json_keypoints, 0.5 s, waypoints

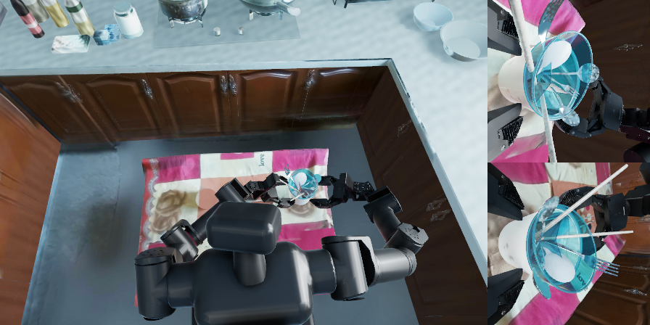R 398 -307 81, 28 81 -51, 95 -32 0, 72. L 405 -223 85, 13 -84 -52, -99 -16 0, 71. Camera -87 8 1336, 47 -2 -88, -8 -100 -2
{"right": {"points": [364.6, -404.8, 142.2, 354.2, -292.3, 80.8, 441.5, -321.9, 81.0]}, "left": {"points": [389.3, -122.2, 147.5, 360.4, -230.5, 85.1, 450.0, -216.2, 84.8]}}

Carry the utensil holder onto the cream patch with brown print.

{"right": {"points": [364.4, -400.1, 127.7, 354.6, -287.8, 67.8, 437.7, -314.3, 67.9]}, "left": {"points": [388.0, -132.9, 138.6, 359.3, -241.9, 78.7, 445.3, -229.8, 78.4]}}
